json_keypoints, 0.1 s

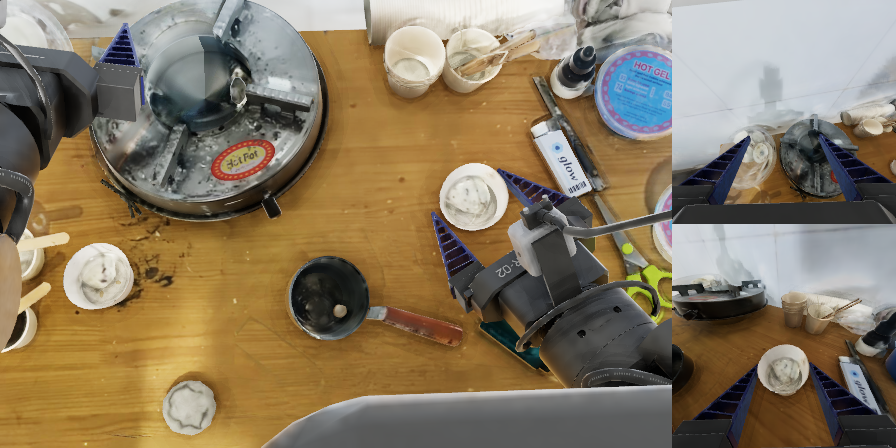R 335 -116 25, 80 48 -37, 51 -86 -1, 73. L 440 214 222, 80 -14 -58, -18 -98 -1, 103. Camera 148 19 880, 19 -1 -98, -5 -100 0
{"right": {"points": [239.9, -172.7, 70.1, 311.7, -75.7, 25.6, 359.2, -155.6, 25.0]}, "left": {"points": [343.6, 230.9, 291.2, 428.9, 153.7, 220.7, 450.9, 275.1, 222.5]}}

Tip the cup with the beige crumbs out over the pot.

{"right": {"points": [229.9, -176.5, 97.9, 301.5, -79.1, 53.4, 349.3, -159.5, 52.7]}}
